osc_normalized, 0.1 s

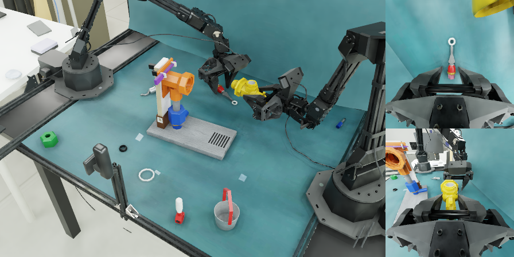R 155 -105 112, 21 97 -11, 98 -21 -1, 40. L 234 44 23, 0 -15 -99, -93 35 -5, 47. Camera -682 -439 796, 61 40 -69, 55 -84 0

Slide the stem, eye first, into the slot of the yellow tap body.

[0.000, 0.000, 0.000, 0.000, 0.000, 0.000, 1.00, 0.000, 0.000, 0.000, 0.000, 0.000, 0.000, -0.33]
